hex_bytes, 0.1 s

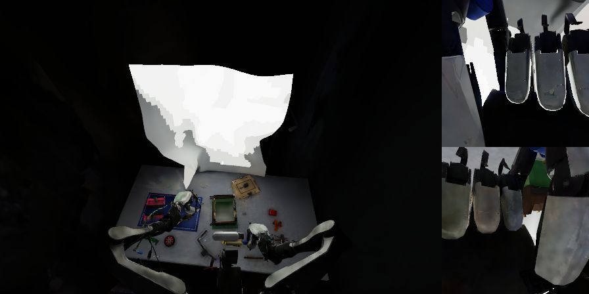R 154 1165 292, -77 63 -8, -13 -28 -95, 16, tips 44 93 67, 46 51 73, 26 76 6, 41 75 -7, 54 72 -21. L -128 1100 473, 94 35 6, -6 -2 100, 22, tips 45 -94 67, 45 -46 69, 25 -71 7, 30 -78 -18, 50 -69 -22. Camera 1209, 0 77 64, 100 -1 0

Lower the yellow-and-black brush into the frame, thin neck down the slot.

75B7F079C8217F47B2FFF80080080080080080080080080080080080080080080084C7E588F7F6831805FFF800800800800800800800800800800800800800800800
